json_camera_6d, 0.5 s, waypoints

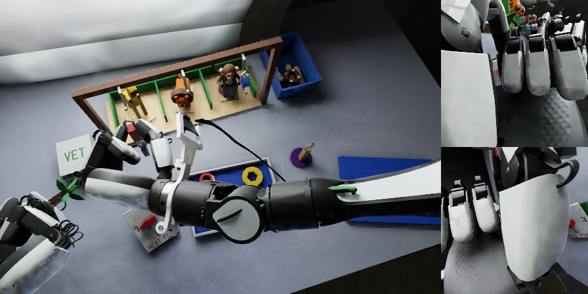R -144 -30 507, -20 -65 73, 97 -22 6, 13, tips 23 92 78, 27 57 84, 23 74 8, 41 72 -2, 58 70 -13. L -310 85 489, -35 -48 81, 92 -35 19, 11, tips 34 -90 67, 36 -56 74, 15 -76 6, 30 -74 -6, 46 -72 -18. Camera 636, 0 -37 -93
{"right": {"position": [-0.144, -0.030, 0.507], "rotation": [-0.122, -0.724, -0.679, 0.973, -0.223, 0.064], "gripper": 0.013, "thumb": [0.023, 0.092, 0.078], "index": [0.027, 0.057, 0.084], "middle": [0.023, 0.074, 0.008], "ring": [0.041, 0.072, -0.002], "little": [0.058, 0.070, -0.013]}, "left": {"position": [-0.310, 0.085, 0.489], "rotation": [-0.190, -0.807, -0.559, 0.917, -0.349, 0.192], "gripper": 0.011, "thumb": [0.034, -0.090, 0.067], "index": [0.036, -0.056, 0.074], "middle": [0.015, -0.076, 0.006], "ring": [0.030, -0.074, -0.006], "little": [0.046, -0.072, -0.018]}}

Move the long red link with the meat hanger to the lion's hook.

{"right": {"position": [-0.086, -0.055, 0.496], "rotation": [-0.225, -0.747, -0.626, 0.949, -0.315, 0.035], "gripper": 0.000, "thumb": [0.023, 0.092, 0.078], "index": [0.027, 0.056, 0.084], "middle": [0.023, 0.074, 0.008], "ring": [0.041, 0.072, -0.002], "little": [0.058, 0.070, -0.013]}, "left": {"position": [-0.310, 0.085, 0.489], "rotation": [-0.190, -0.807, -0.559, 0.917, -0.349, 0.192], "gripper": 0.000, "thumb": [0.034, -0.090, 0.067], "index": [0.036, -0.056, 0.074], "middle": [0.015, -0.076, 0.006], "ring": [0.030, -0.074, -0.006], "little": [0.046, -0.072, -0.018]}}
